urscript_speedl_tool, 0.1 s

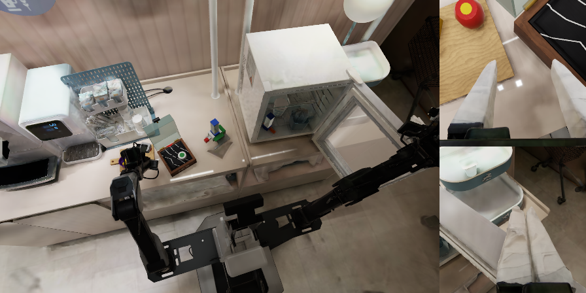R 650 643 408, 42 35 84, 89 -1 -45, 0. L -334 1047 429, 10 80 59, 99 0 -17, 54. Camera 1136, 0 90 43, 100 0 0

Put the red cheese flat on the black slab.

speedl(in_tool([0.000, 0.000, 0.000, 0.00, 0.00, 0.00]), a=5) # right
rq_move(255) # right
speedl(in_tool([0.118, -0.140, 0.098, 0.03, -0.08, -0.10]), a=5) # left
rq_move(116) # left
